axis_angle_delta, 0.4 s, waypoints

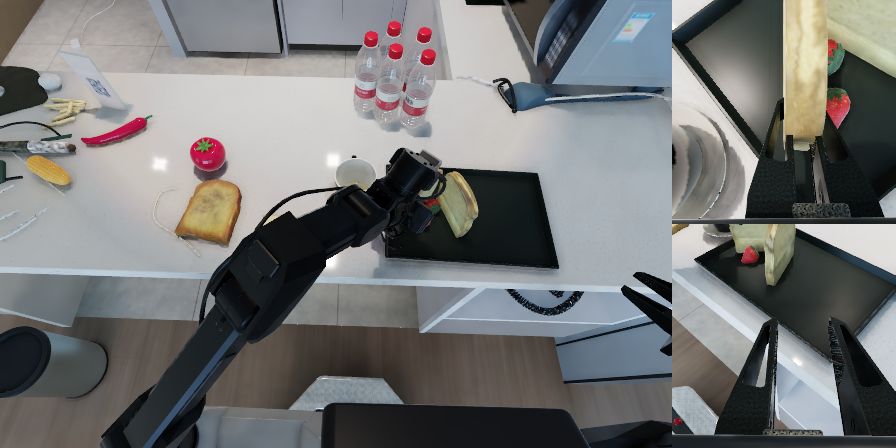R 240 -401 184, 74 62 -26, 64 -77 0, 30. L 437 -96 82, 55 -45 -70, -64 -76 -1, 10. Camera 73 45 693, 45 2 -89, 4 -100 0

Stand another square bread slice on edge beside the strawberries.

right position: 0.0 0.0 0.1; rotation: -0.87 -0.50 0.02 0.2; gripper: 3.0
left position: -0.1 -0.1 -0.5; rotation: -0.12 0.83 0.55 0.4; gripper: 0.9
